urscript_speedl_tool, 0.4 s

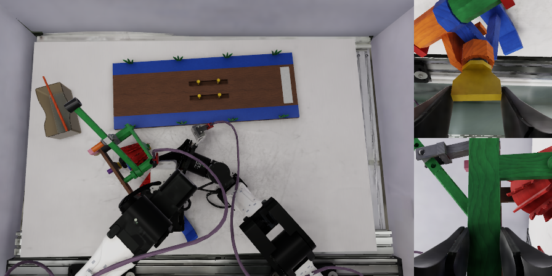R -136 739 34, -92 -6 38, -9 99 -6, 28. L -94 672 -117, -1 100 -1, 100 1 5, 40. Camera 841, 1 99 13, 100 -1 0

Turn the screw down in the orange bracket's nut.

speedl(in_tool([0.000, 0.000, 0.000, 0.00, 0.00, 0.00]), a=5) # right
rq_move(254) # right
speedl(in_tool([0.001, -0.007, 0.000, -0.01, 0.01, 1.14]), a=5) # left
rq_move(155) # left
